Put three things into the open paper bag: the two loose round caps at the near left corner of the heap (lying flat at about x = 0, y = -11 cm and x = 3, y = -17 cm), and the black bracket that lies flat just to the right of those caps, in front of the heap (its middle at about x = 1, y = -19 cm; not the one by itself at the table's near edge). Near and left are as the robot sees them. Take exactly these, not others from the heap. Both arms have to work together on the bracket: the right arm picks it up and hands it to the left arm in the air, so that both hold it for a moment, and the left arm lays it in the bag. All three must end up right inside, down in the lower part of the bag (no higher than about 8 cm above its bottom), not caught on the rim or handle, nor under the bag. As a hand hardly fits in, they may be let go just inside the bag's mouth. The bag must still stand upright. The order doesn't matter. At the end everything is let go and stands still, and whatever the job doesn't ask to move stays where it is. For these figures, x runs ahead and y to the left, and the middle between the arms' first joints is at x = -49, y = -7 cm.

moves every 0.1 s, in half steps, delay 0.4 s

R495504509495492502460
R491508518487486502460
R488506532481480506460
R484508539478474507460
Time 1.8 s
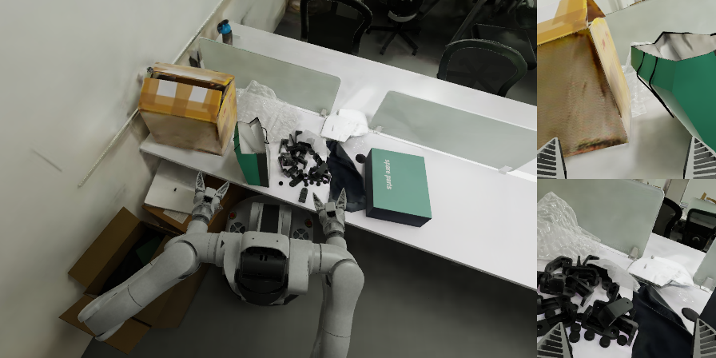C562 R572784384506538593596472505119e539747226 L444780399508534594593530481119e380721262

R484504548480472508465
R483502550481470506489
R483510554479472505500
R483516557479472505500
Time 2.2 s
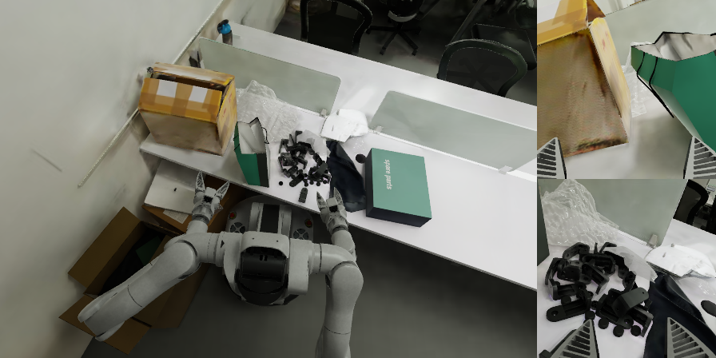C562 R569789388489553584595479525037e555764242 L444780399508534594593530481119e380721262

R486524560480474503500
R489530564483478502500
R485528553485482503500
R486530552486482504500
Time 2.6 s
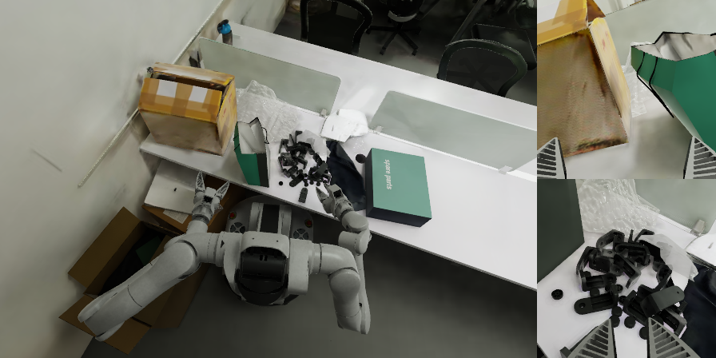C562 R564793396472563572589489544031e576778266 L444780399508534594593530481119e380721262

R484536551485482503500
R487532550487484502500
R494514537493488501500
R493512530495490502500e535476541
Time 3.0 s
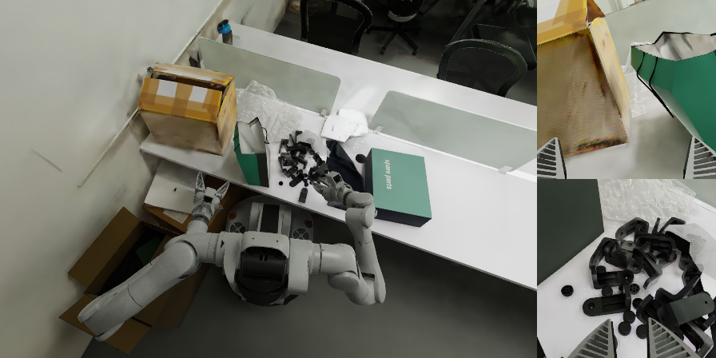C562 R560802407459571558581499559031e591778288 L444780399508534594593530481119e380721262

R490516524492490502500e534474538
R500516525493492501500
R498510521496492500500
R496508516497494501500
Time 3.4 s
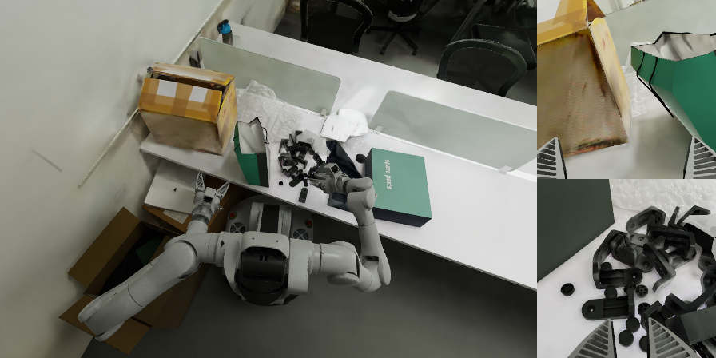C562 R557806412453573550576505565031e596775299 L444780399508534594593530481119e380721262

R495506513497494501500
R493504510496496503500e521482516
R495502509497496501500e522480514
R503506511498496499500
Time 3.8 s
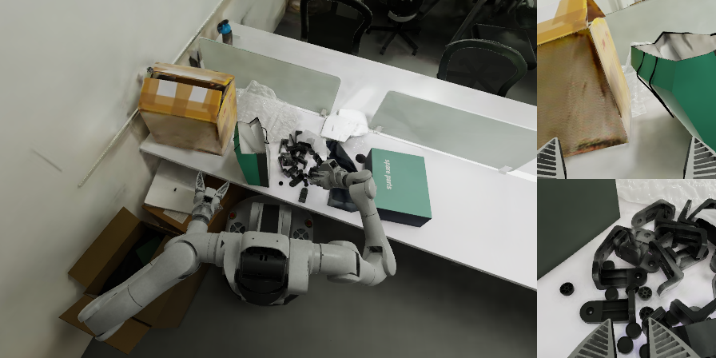C562 R557810416451575544573508568031e601771305 L444780399508534594593530481119e380721262

R499504511
R496502507497496501500
R495502502
R498498504
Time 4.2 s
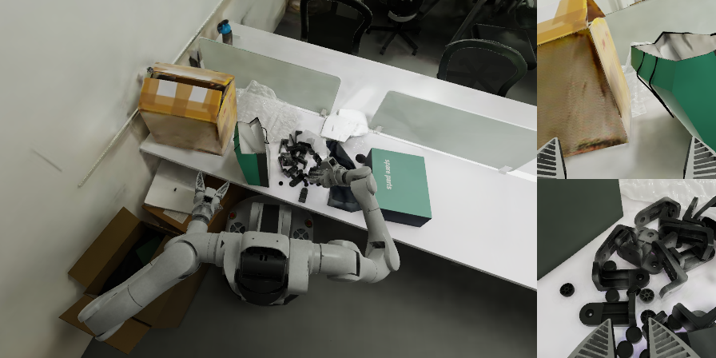C562 R556812418449576541571510570031e603769308 L444780399508534594593530481119e380721262

R497498501
hold
R496498500
R496500500
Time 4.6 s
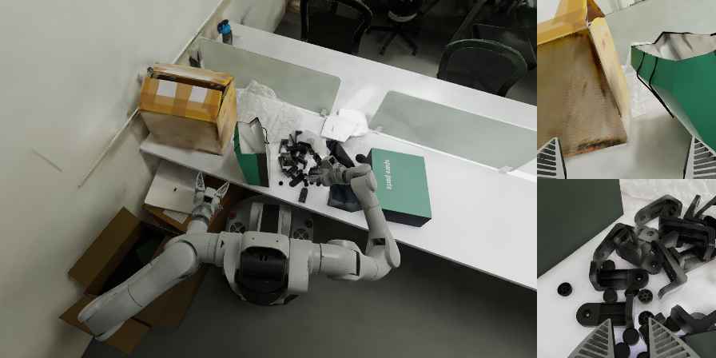C562 R556812419448576539570511571031e603769310 L444780399508534594593530481119e380721262

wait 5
R486516509508506493500
R478528516511512488500
R470534509509512487500
R484520505506506492500
R488516505
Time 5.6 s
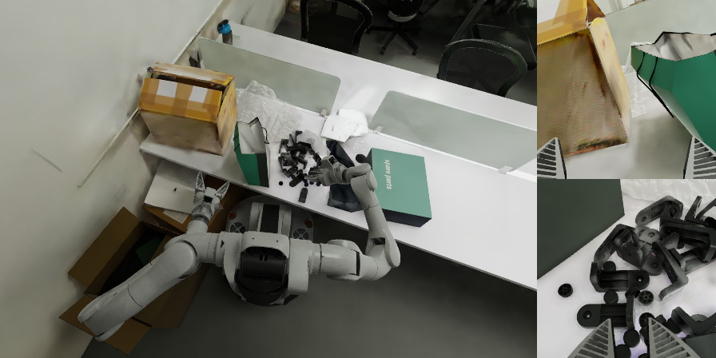C562 R555812420450576542571508570031e602770309 L444780399508534594593530481119e380721262

R494518511
R496518512
R500514513
R501512512
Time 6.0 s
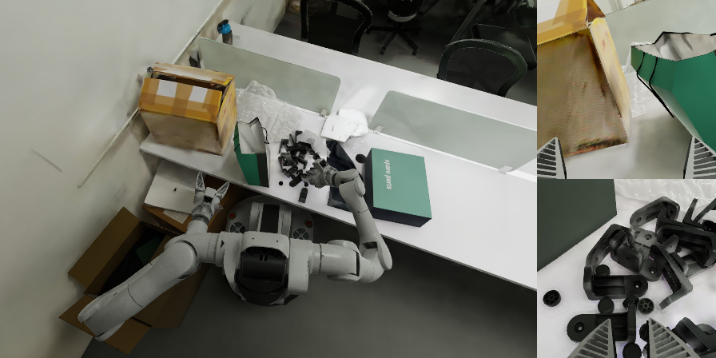C562 R550817422456576547574501567031e597774307 L444780399508534594593530481119e380721262

R502510508
R502510508
R502512508
R502512508
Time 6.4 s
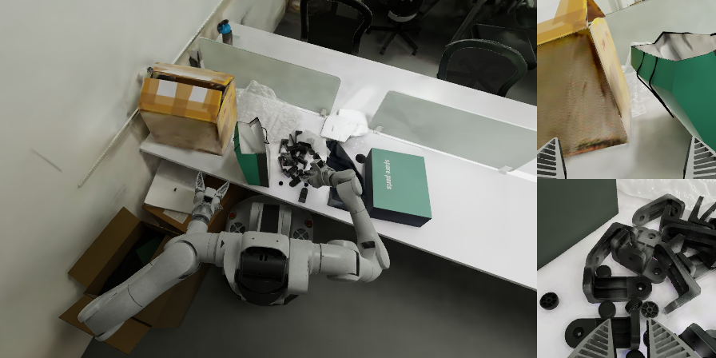C562 R548820423456576547574501567031e595775307 L444780399508534594593530481119e380721262

R505510507
R507506504
R510504503
R508504502
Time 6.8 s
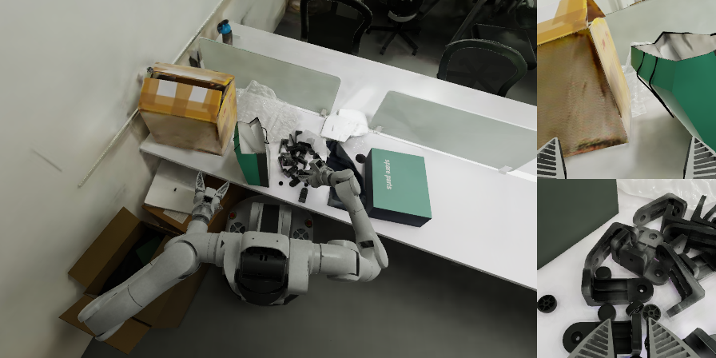C562 R547821424456576547574501567031e594775308 L444780399508534594593530481119e380721262

R508504502
R508504502
R506504501
R503502499
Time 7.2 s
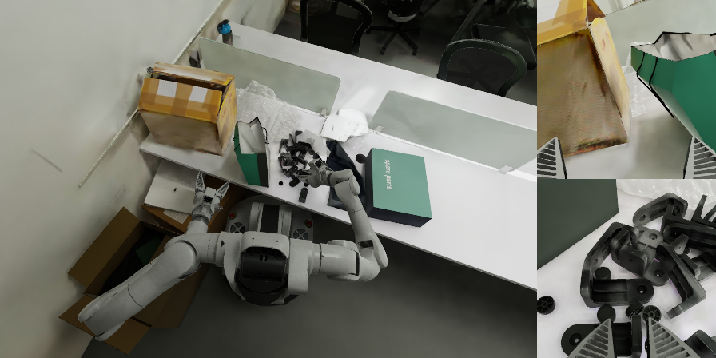C562 R547822424456576548574501567031e594775308 L444780399508534594593530481119e380721262

hold
hold
R503502499500502500469
R503502499500502500469
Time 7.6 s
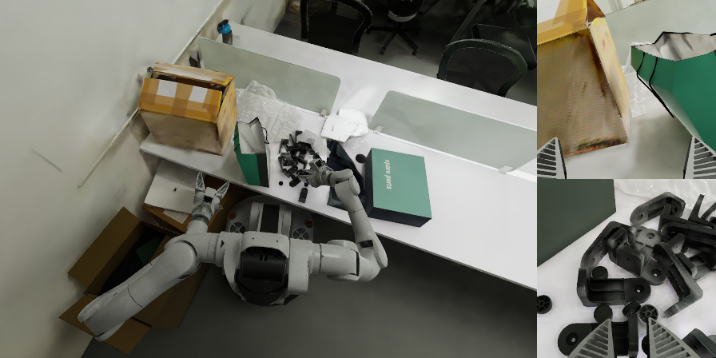C562 R548822425457576548574500567031e594775308 L444780399508534594593530481119e380721262

R500500500500500500487
R500498500500500500492
R500498500500500500492
R500498500500500500492
hold
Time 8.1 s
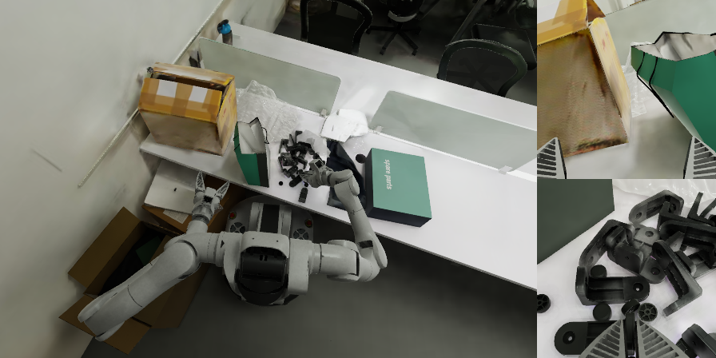C562 R548822425457576548575500566009e593776308 L444780399508534594593530481119e380721262

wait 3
R500478500499500502492 L522486505493506501460
R500456500498500504492 L545472513486512501460
R498422504491502513492 L576448520480520503465
R498402504483504523492 L592434526477526506490
R492390514482506525492 L604416535476530507495e449468729
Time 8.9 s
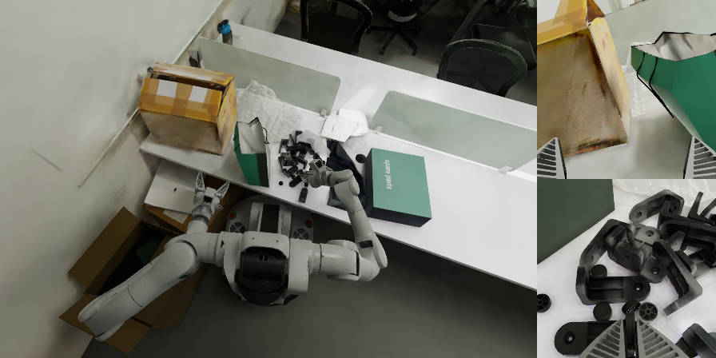C562 R548820424457577547575501566009e594774311 L447780400510538592593529478087e380723265

R483392516481506524492 L623402538472536510500e454368770
R489412512484506517492e592388558 L607410532475534514500e470342740
R497418514486506513492e571404549 L589416525478528516500e489338700
R500428516490508510492e550422538 L573420521482522513500e506350655
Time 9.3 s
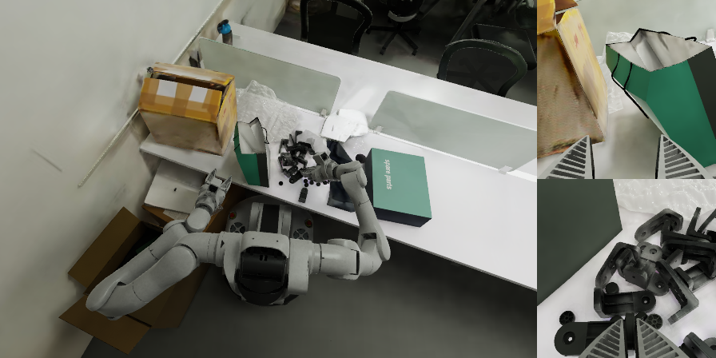C562 R546806424448575541574516565009e599768318 L457776402518549586592523468063e377725277

R502440522496506507492e530446529 L558432519487516511500e519374610
R500458518500504504492 L542450520494512508500e522410569
R490468510497502505492 L529468518495508504500
R487472507495502504492e509474516 L527484510493508501500
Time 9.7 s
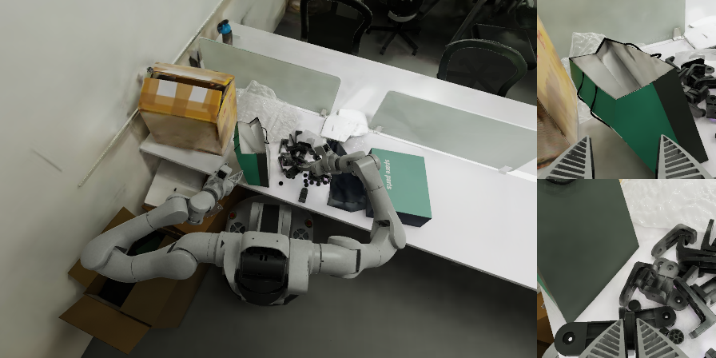C562 R542794424442573535574529561009e609756327 L472766405528561574585520451064e374710303

R493476510498502504492 L521462520501506503500
R493472512500502504492 L522448527503506504500
R485474508496500507492 L525446529503506504500e506488569
R482474504494500506492e507476517 L530444529501508503500e509494586
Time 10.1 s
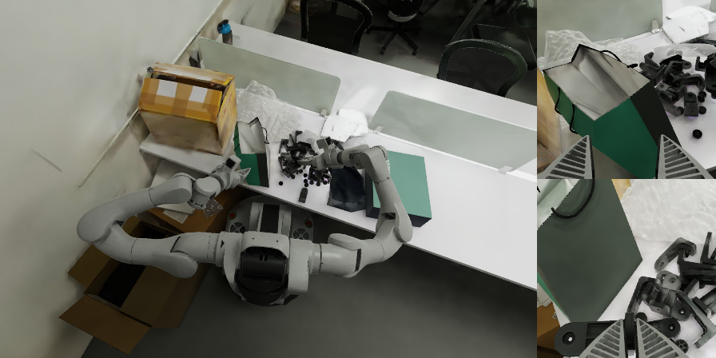C562 R540789425440572534573533559009e611750330 L477766405531567567581518444064e376700315

R485470508496502507492e508474515 L537440529499510502500e511484590
R488464514499504506492 L542436527499512502500e516470590
R486468513497502505492 L544434528498514504500e518458585
R483472507494500506492e504474518 L542434527498514504500e520450577
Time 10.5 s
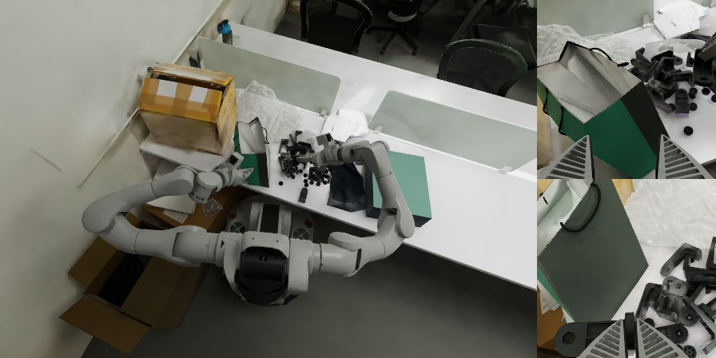C562 R538785426438571532572537558009e612747333 L480765406532570564580516442064e377701323

R490478506e512474507 L532440526501510503500e517456554
R495472513500502504492 L527444526504508502500e518460543
R489472512499502506492 L525450525502508501500
R482472509496502507492 L526468516497508501500
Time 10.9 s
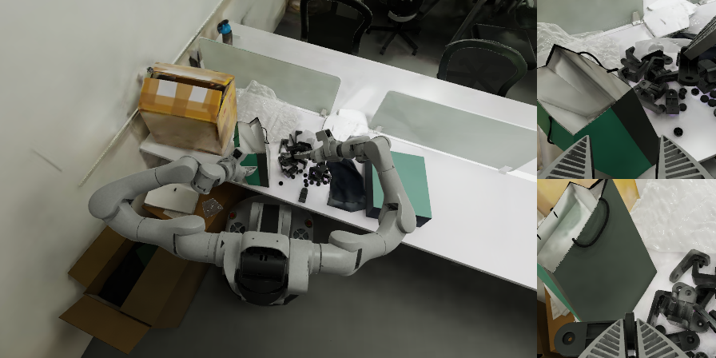C562 R535779427435570530571542556009e613742337 L486762408535575556576512436064e379698335

R480474503494502506492e509470509 L527476512496508500500
R482474504494502506492e514464508 L527478510495508502500
R494460520499504506492 L525484509493508501500e523472533
R489464517498502508492 L527476512496508500500
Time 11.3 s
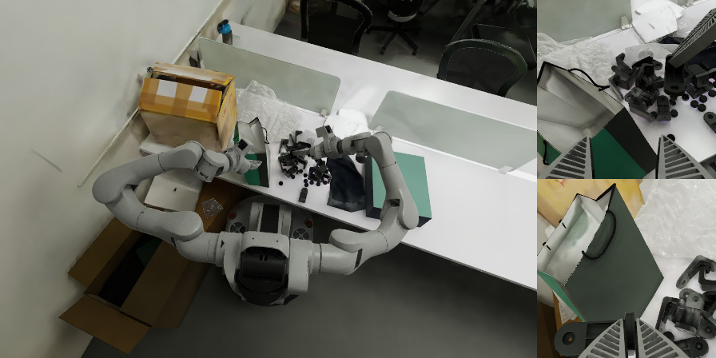C562 R533774429433568530570545555009e613739338 L490756411537576553573512432064e382693343

R488480505 L518482509
R490486502e514472499 L520488506495506502500
R490488502496500503492e517466498 L522492505492506502500e524466524
R494468515 L528486511493508501500e526458523
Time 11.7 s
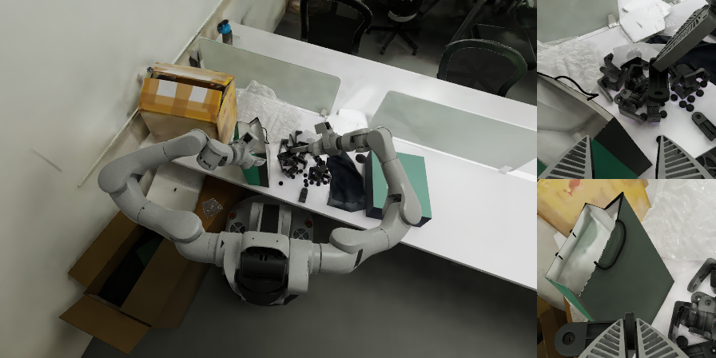C562 R530769430430566528569550553009e615734340 L496753412540579547569509428064e386689350

R492470511500504504492 L530472516496508500500
R490480506 L529478513493508501500
R490484506497502505492e509476500 L530486507491508500500
R490486506e510472498 L525490504493508501500e526464514
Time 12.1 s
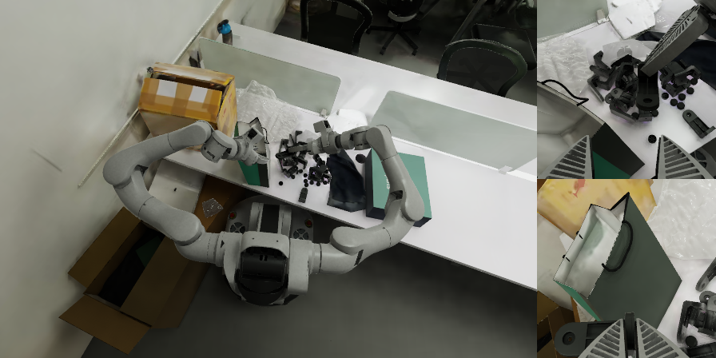C562 R528767429429566527568552552009e615730341 L500752413541582541565505424064e391685355

R500478513 L522502505495506502500e522464509
R500486509 L521498516
R496496503 L525508513
R496498503e509484496 L524516510498502499500
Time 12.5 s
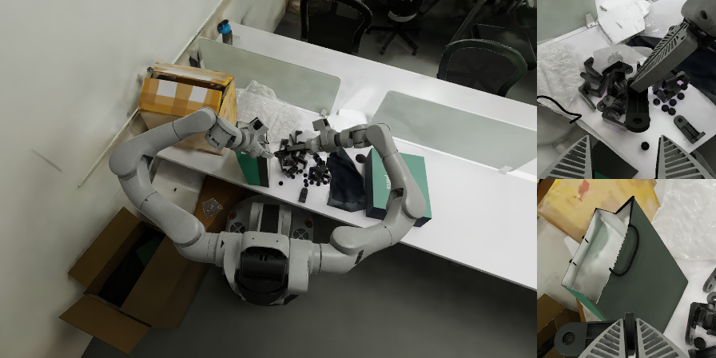C562 R527766429428565525567555550009e616728342 L505751414542584533562500421064e395681359

R496498503e510480494 L520518509e519482510
R501484507 L515520506e515480506
L514504512
L511510508
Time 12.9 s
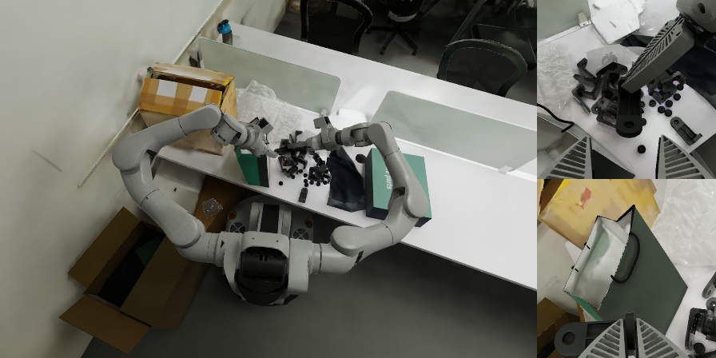C562 R527766429428565525567555550009e617726341 L509752417543584533561501421064e399678361

R499506497 L511516506
R498504499e508482493 L509518505
Re510478494 L510516503e511494506
R503486506 L508514502e509490505
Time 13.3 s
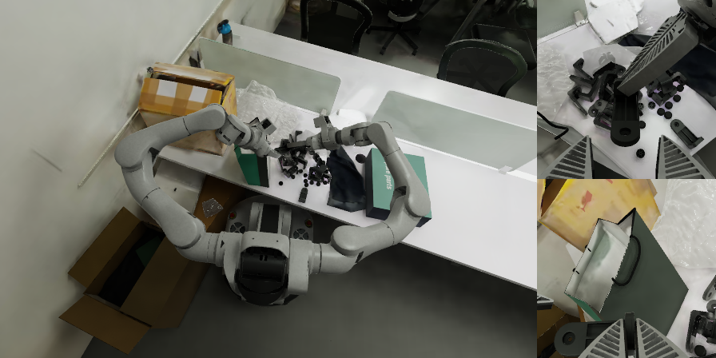C562 R527763430428564527567554550009e618723341 L511755419543584533560501420064e401676363

L508504506
L505504503
R499506497 L506506501
R501506498 L505510503
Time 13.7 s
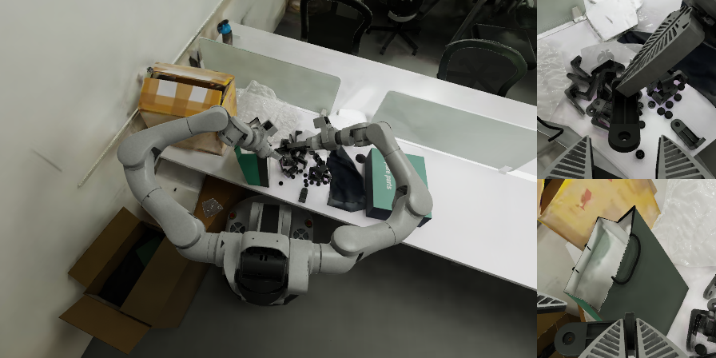C562 R527764430428564527567555550009e619722340 L512759419543584532560500420064e402677364

L505512503
Re506484497 L505512503
Re506484497 L505510503
R501488507 L505510503
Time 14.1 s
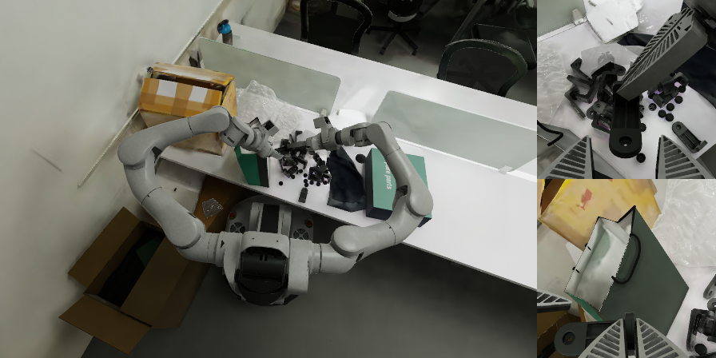C562 R527764430428564526567555550009e619721340 L513760420543584533560501420064e403677364

L505510503
R499504497 L505512503
R499504497 L505512503
L505512503
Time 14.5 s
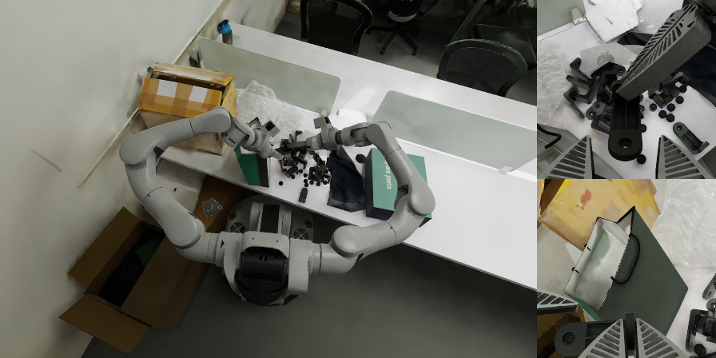C562 R527763431428564527567554550009e620720340 L514761421543584533560500420064e404677365

L504508502
Re504488497 L503504499e506492501
Re504488497 Le504492500
R500490504 L503494504
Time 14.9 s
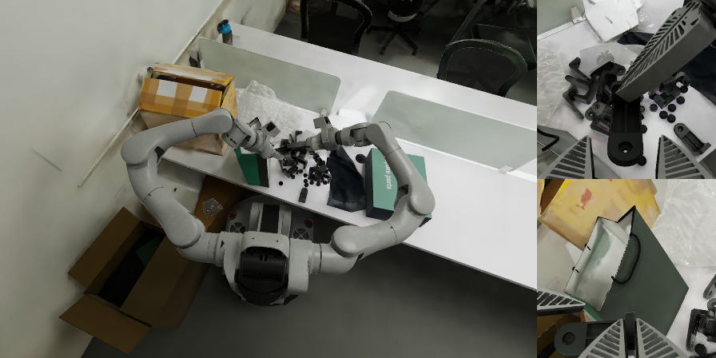C562 R527764430428564526567555550009e620719340 L515763421543584533560500420064e404678366

L504496502
L502496501
hold
hold
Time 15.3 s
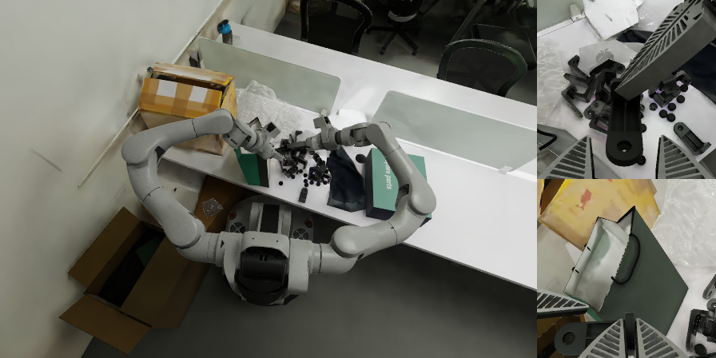C562 R527764430428564527567555550009e620718339 L515764421543584532560500420064e405678366

hold
hold
hold
L500500500497500501460
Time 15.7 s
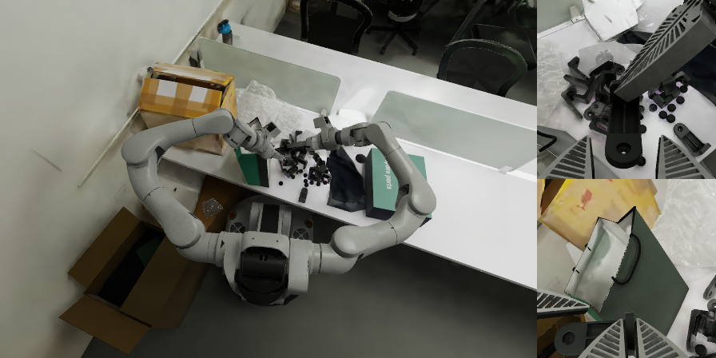C562 R527764430428564526567555550009e620718339 L515763421543584532560500420064e405677366

L500502500497500501460
L501502498499502502476
L499502497500502500486
L499502497500500500486
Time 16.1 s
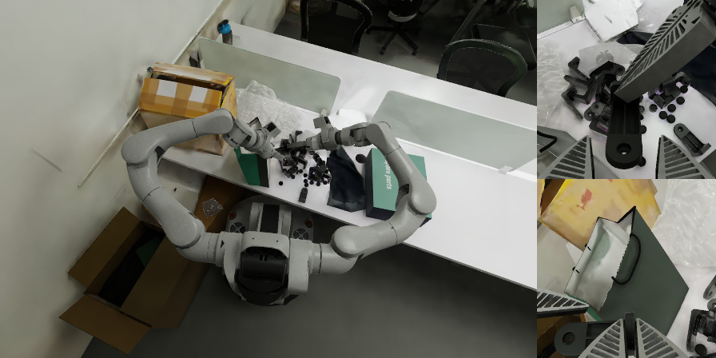C562 R527764430428564526567555550009e620718339 L515763422543584532560500420045e405677366

L499502497500500500486
hold
hold
hold
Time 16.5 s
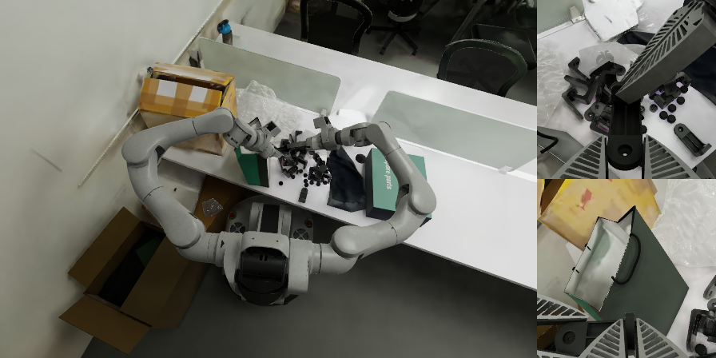C562 R527764430428564526567555550009e620718339 L515763422543584532560500420035e405677366

hold
R504500497500500500524
R506498497500500500524
R513498489501500498520
R519496481
R524496476499498497500
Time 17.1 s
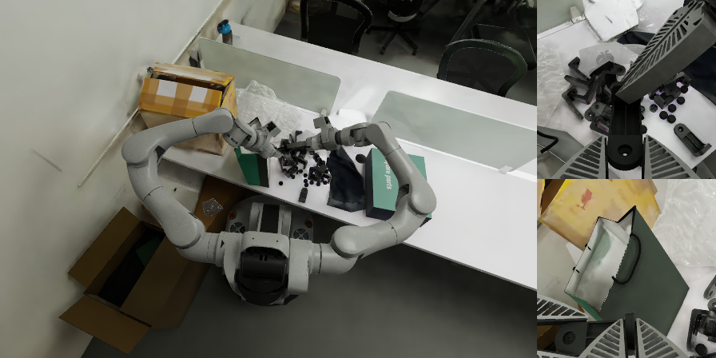C562 R527764430428564526567555550012e620718339 L515763421543584532560500420035e405677366

R524494476497498496500
R525496479
R525494479500500496500
R523496478
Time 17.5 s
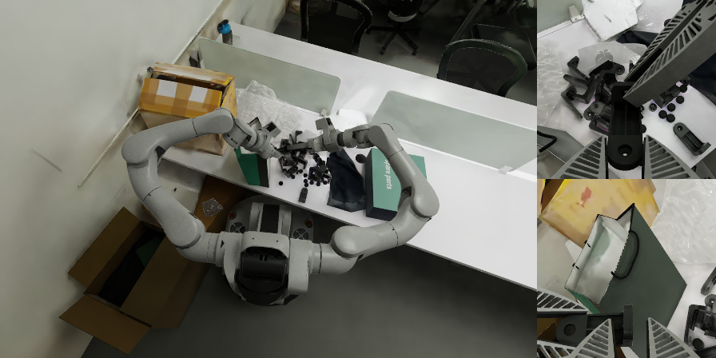C562 R530763426428565526567554550031e622717336 L515763421543584532560500420035e405677366

R516496483
R510508490499498493500 L494498503499496502490
R507522490497498485500 L487496507499492502490
R506528492496498482500e493482517 L483494511501490503490
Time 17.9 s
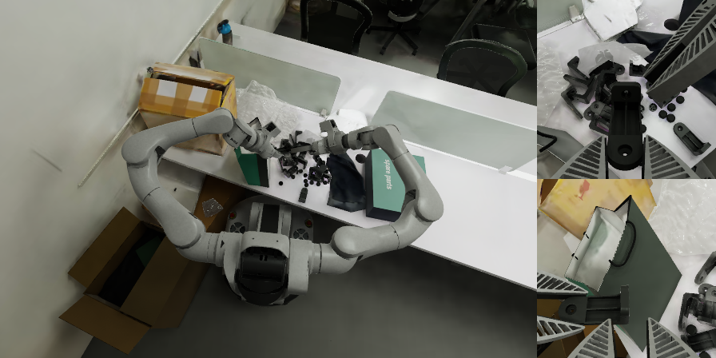C562 R535763423430567526569553550031e623716334 L515763421543584532560500420035e405677366

R506528489495496484500e493480517 L482492513503490504490
R504508497499496488500 L486494509501492503490
R499514497498498490500 L485492510501490503490
R500528496497498489500 L480492512502488505490e506470492
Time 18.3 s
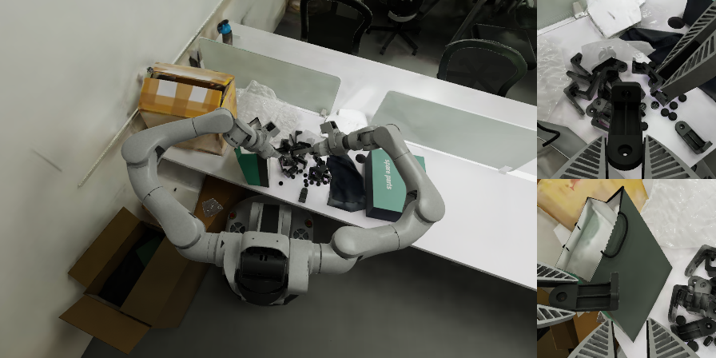C562 R537768421437574523573547549031e623714335 L513764422540585534564501423035e405676366

R501532494496498486500 L478490516502486505490e508464489
R501532494496498486500 L480482517503488504490
R500530496496496486500 L478484516503488504490
R500526496497496489500e492482516 L482490513503488504490
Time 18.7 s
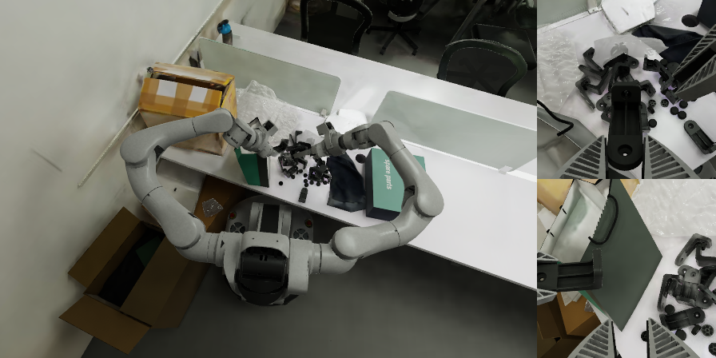C562 R537772421442579522576542550031e622712338 L509764423534587536569502428035e405674365

R497524496497498489500e492478514 L481490515503488504490e511464488
R499514506499498488500 L480492512502488505490e513456484
R498520504498498487500 L483478516504488505490
R499530497498498487500 L480482517503488504490
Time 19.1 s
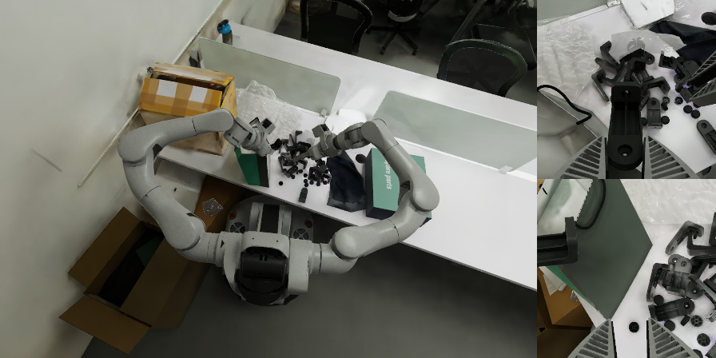C562 R538779420449584518579536549031e619711341 L504763426529587539575505434035e407668363

R500530496498498487500 L476490515503488504490
R497524496497498489500e489482517 L480492512503488504490e517460484
R498524499497498489500e485476519 L481492510500488504490e524452481
R496516507499498488500 L487476516503490504490
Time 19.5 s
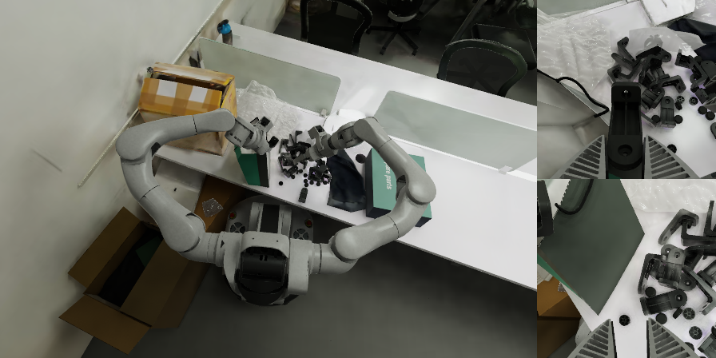C562 R538784421457589518582530550031e617708345 L500761428523588542579508440035e409663361

R498522504498498487500 L483484518504488505490
R498528499498496487500 L478492516503486504490e523466487
R501530498498496487500 L477494513502486505490e527460483
R499524497497498489500e483482518 L488482514504490505490
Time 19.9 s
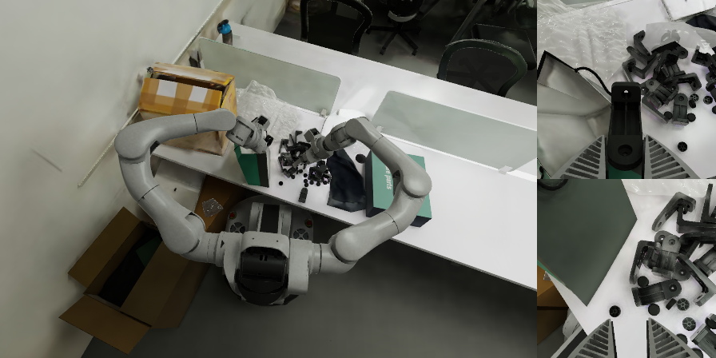C562 R539788420463592515583525550031e615707348 L496761429518589543583510445035e411658359

R499526497497498489500e481478519 L487488516503490504490
R497518505499498488500 L484498514503488504490e531470489
R498524504498498487500 L481500515502486505490e540462485
R498528499498498487500 L490490515504488505490
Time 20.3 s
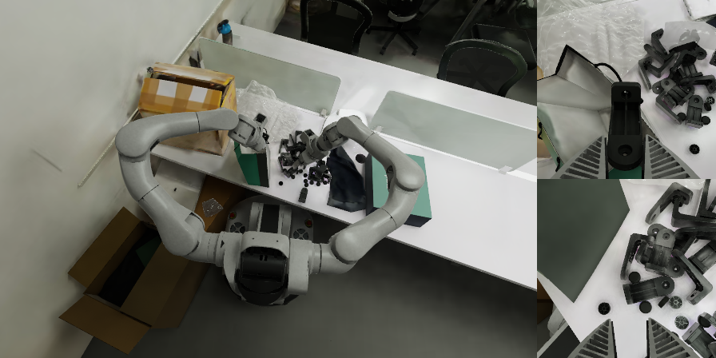C562 R539795419471595512584519551031e611705352 L492760431511589545587513452035e416653358

R499530497496498486500 L489492517503488504490
R499526497497498489500 L486498513502488505490e538474488
R498526499498498490500e477486517 L487508516501492503490e540472489
R498530495496498491500e475486516 L493506521
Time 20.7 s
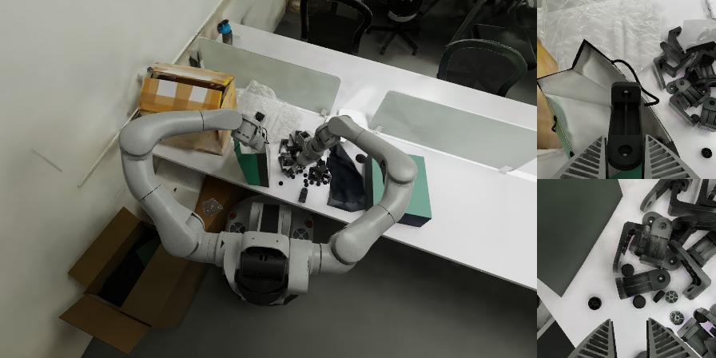C562 R539799420480597511585512551031e607703356 L489761433505589546590516460035e421648356

R493520505498498492500 L491510522
R496522503498498490500 L489516521502498501490e520496501
R498528499498498490500 L487522520e525494504
R497530496498498492500 L491512522502498501490
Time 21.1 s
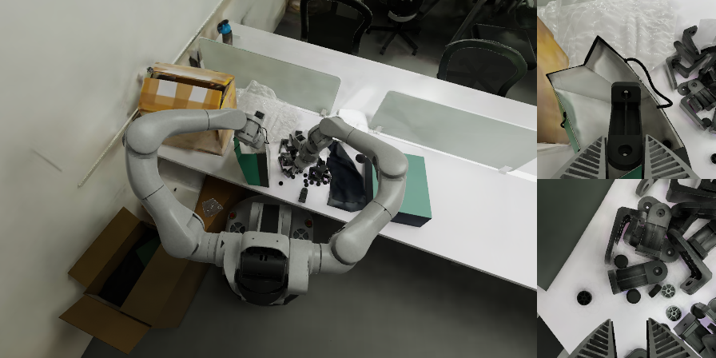C562 R540805420487599509585506552031e602702360 L486763435501589546592518464035e426645356

R497526496498500492500 L492510519
R497526496e481496510 L496514516
R496524500e487496507 L498518512
R494516506 L499518511e517500507
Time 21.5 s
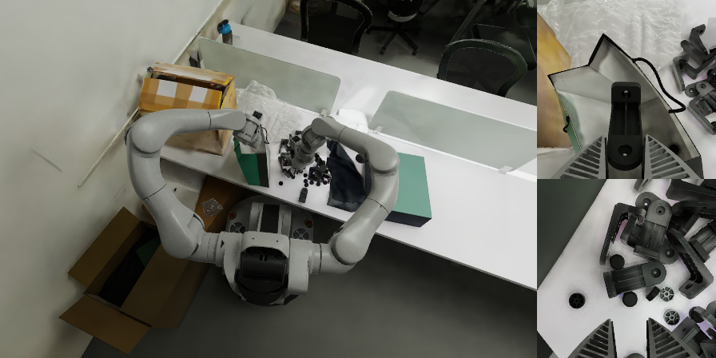C562 R540809421493599509585501553031e597701363 L484767439500589546592518465035e429645356

R499516506 L499516511e518500505
R501520503 L500508513
R500520500 L498508512
R500518500 L498512508
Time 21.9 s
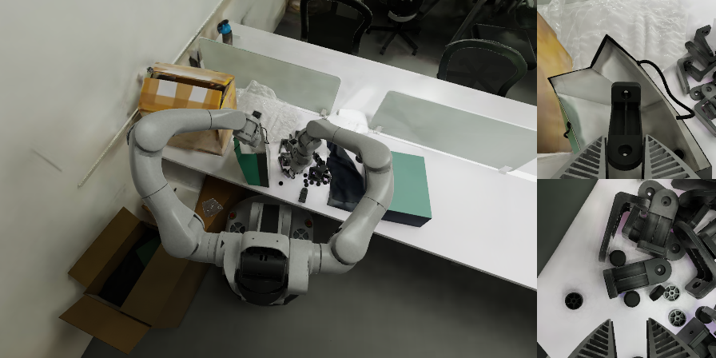C562 R539813421495600508585500553031e595702365 L483771441500589546592518466035e430646358

R500518500 L501510507
R502516501 L500508509
R501516498e494498503 L498508508
R501516498e494496503 L498510508
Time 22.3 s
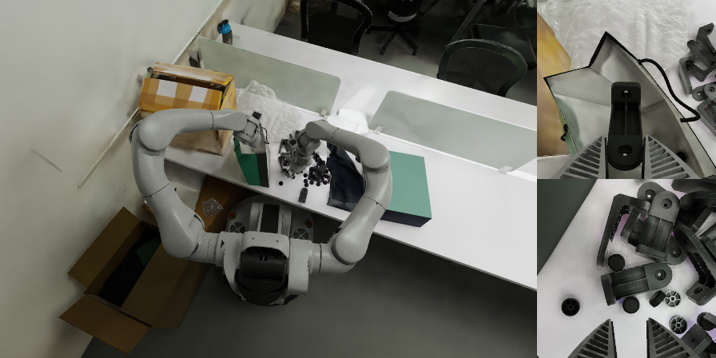C562 R539816421495600508585500553031e594703365 L483773442500589546592518466035e432647359

R497508505 L498510508
R500510504 L498508508
R501512503 L498508508
R501516498 L500508509
